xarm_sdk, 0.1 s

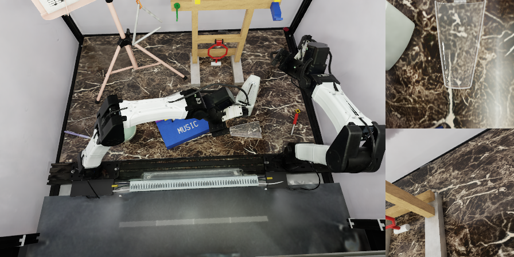R 379 -378 198, 84 15 -52, -15 -86 -49, 95. L 147 -140 110, 9 -51 -86, -100 -7 -6, 74. Camera -189 -3 878, 38 -1 -92, -4 -100 -1
right.set_servo_cartesian([379.2, -378.3, 198.2, -136.8, -44.0, -43.1])
right.set_gripper_position(850)
left.set_servo_cartesian([146.7, -140.2, 109.5, -175.9, -30.9, -88.2])
left.set_gripper_position(655)

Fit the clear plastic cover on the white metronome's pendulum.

right.set_servo_cartesian([379.2, -378.3, 198.3, -136.8, -44.1, -43.1])
left.set_servo_cartesian([141.7, -128.5, 117.4, -179.7, -30.5, -89.8])
left.set_gripper_position(654)
